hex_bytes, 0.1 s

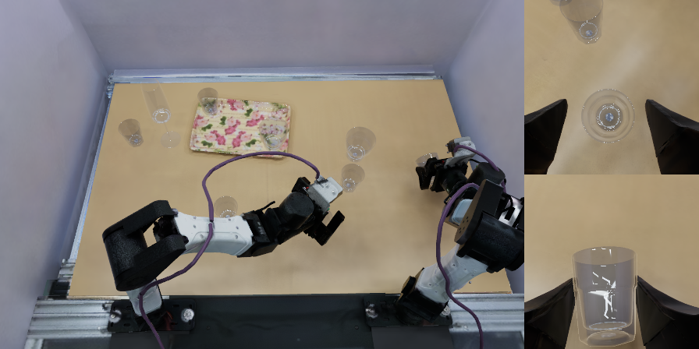R 455 907 538, -17 32 93, 98 -2 18, 58. L 144 866 388, 70 42 57, 63 0 -78, 83. Camera 972, -1 87 49, 100 1 0

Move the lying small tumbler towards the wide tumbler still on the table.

79C7FC8178007F380D60B7978018228157E0807009
